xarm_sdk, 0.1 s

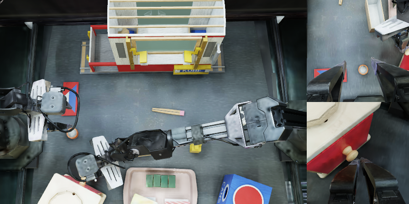R -114 214 58, -29 71 -64, 93 38 0, 0. L 34 248 180, 0 -57 -82, -100 -1 1, 43. Camera -147 20 976, 26 -1 -96, -2 -100 0
right.set_servo_cartesian([-114.3, 213.8, 58.3, 180.0, -50.1, 112.1])
right.set_gripper_position(0)
left.set_servo_cartesian([33.9, 247.6, 180.1, 179.3, -34.7, -89.2])
left.set_gripper_position(613)

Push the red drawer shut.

right.set_servo_cartesian([-128.5, 215.7, 56.8, 180.4, -49.8, 112.3])
left.set_servo_cartesian([33.9, 247.6, 180.0, 179.2, -34.6, -89.1])
left.set_gripper_position(617)
